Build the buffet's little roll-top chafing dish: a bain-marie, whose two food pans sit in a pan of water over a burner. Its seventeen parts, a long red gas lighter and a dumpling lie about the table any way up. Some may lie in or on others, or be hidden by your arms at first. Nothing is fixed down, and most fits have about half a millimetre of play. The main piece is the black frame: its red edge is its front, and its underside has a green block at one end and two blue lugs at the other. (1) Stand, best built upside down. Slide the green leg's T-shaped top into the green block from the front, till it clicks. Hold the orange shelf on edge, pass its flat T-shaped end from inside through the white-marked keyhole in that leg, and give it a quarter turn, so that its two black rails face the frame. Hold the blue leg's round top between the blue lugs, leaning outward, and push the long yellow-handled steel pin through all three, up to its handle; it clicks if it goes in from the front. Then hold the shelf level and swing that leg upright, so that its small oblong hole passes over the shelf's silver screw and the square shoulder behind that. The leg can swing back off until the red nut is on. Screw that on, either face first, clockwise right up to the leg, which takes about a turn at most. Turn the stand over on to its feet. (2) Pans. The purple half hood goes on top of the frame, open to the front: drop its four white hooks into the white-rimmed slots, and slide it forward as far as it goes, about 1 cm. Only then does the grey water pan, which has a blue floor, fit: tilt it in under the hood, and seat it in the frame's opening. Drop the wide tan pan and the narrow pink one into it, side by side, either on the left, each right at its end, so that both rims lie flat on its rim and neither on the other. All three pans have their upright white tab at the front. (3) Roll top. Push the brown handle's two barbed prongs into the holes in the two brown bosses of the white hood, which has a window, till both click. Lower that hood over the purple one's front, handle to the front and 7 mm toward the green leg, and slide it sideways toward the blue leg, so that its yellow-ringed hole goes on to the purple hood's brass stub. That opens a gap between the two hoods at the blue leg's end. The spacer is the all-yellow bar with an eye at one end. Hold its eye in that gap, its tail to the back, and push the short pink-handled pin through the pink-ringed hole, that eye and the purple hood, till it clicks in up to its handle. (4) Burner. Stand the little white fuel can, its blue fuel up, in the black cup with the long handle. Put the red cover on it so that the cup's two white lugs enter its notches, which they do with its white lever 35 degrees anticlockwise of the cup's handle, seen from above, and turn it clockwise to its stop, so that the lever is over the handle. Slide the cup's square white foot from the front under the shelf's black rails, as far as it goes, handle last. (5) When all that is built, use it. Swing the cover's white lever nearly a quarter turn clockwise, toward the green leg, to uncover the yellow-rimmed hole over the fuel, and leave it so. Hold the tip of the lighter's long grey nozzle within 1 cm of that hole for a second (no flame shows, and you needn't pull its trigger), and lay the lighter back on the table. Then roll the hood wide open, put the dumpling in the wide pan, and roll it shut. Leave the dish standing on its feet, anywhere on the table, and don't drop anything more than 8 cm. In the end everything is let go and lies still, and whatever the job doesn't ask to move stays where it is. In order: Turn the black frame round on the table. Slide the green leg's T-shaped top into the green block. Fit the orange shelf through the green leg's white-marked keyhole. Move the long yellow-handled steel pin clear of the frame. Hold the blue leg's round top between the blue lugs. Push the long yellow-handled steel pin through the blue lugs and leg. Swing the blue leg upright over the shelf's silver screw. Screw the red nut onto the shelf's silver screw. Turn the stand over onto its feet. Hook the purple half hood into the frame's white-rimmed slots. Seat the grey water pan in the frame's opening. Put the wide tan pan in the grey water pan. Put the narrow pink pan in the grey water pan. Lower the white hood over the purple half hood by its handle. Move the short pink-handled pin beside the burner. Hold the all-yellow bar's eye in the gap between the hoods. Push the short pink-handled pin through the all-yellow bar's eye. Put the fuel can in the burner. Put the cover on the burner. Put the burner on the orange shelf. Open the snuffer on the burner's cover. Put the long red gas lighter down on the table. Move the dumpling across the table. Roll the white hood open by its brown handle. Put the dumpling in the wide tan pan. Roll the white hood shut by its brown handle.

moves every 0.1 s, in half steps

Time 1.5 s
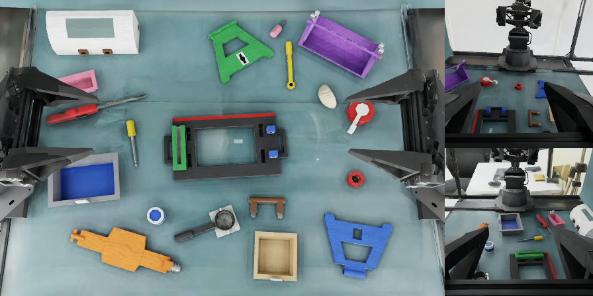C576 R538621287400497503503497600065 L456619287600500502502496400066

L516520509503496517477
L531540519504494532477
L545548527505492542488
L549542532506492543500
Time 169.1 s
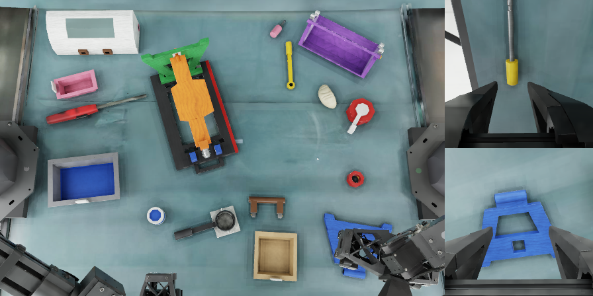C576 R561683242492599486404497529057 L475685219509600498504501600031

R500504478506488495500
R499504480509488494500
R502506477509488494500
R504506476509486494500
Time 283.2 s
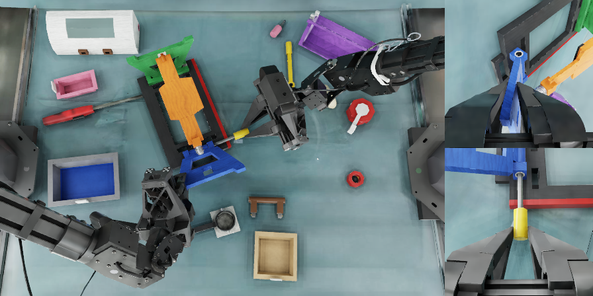C576 R508691305427561470463502593013 L479681281515567573482429568008

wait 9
R498502496 L500500500499498502493
R490500493499498502490 L502500501
R487500491 L500502500501500498493
R482500490 L497504500503504492493
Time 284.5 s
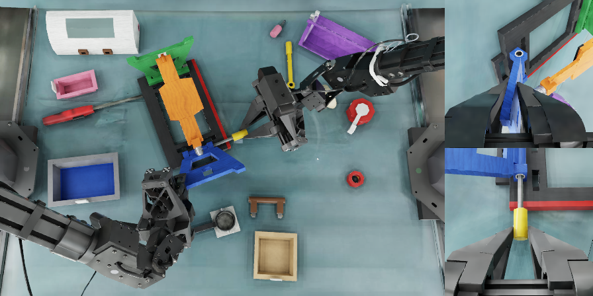C576 R508691304427561469463502593013 L479681280515567573481430568008

R481498489500498503490 L495504504505508493493
R482498487499500504490 L494502505504514498493
R485498490 L497502505500508503493
R490498493 L500498503499500504493
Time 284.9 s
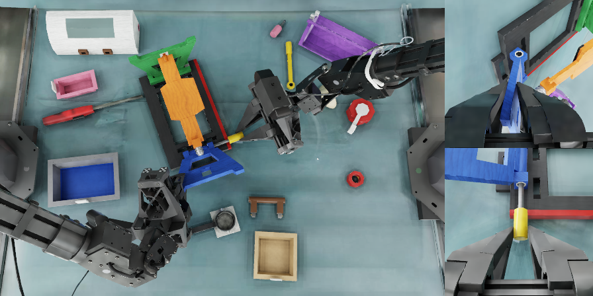C576 R506691303426560469463502593013 L478681280519566573482430569008

R493498495
R494498498
R494498498 L502502504
R494498498 L502502504
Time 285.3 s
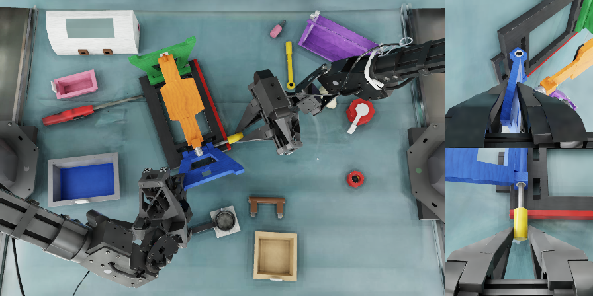C576 R505691303426560469463502593013 L478681280518567572483430569008

R496498499 L502502504
R496498499 L502502504
R496498499 L502502504
R496498499 L502502504
R496498499 L502502504
R496498499 L502502504
R496498499 L502502504
L500502503
R497498498
R493498495
R487498494 L502500501500500503493
R485498490 L499502502501502498493
R482496487500500503490 L496506502503504492493
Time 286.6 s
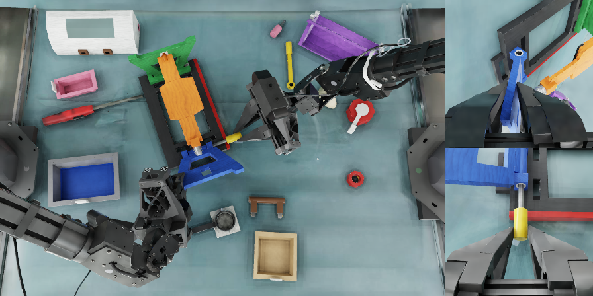C576 R504692303426560470463501593013 L479681281517566573482429569008

R481496485 L496506502502508494493
R483496486 L489504502501514498493
R488496486 L490502500499508502493
R491498489 L496500499498500503493
